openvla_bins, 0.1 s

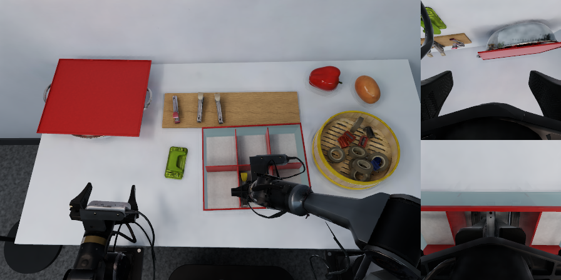R 129 141 836, 5 16 99, -100 5 4, 12. L -242 122 733, 1 -71 70, -100 -6 -5, 100. Camera 854, -5 -38 -92

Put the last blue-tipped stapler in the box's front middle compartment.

128 128 128 128 128 128 0 128 128 128 128 128 128 255
